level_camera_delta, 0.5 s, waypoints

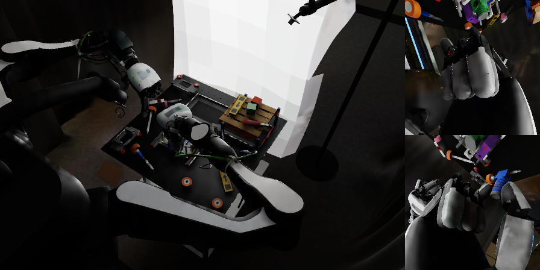R -98 772 614, -49 86 -10, 39 12 -91, 17, tips 37 92 68, 37 50 73, 23 74 6, 39 72 -7, 54 70 -19. L -234 766 765, -44 64 -63, 85 7 -53, 73, tips 32 -123 77, 34 -25 81, 19 -74 13, 34 -73 -1, 49 -73 -14. Camera 899, 0 77 64, 100 0 0

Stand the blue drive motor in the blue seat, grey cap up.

R511491511505514502483t500501500i500500500 L500500500500500500508t500500500i500500500l500500500
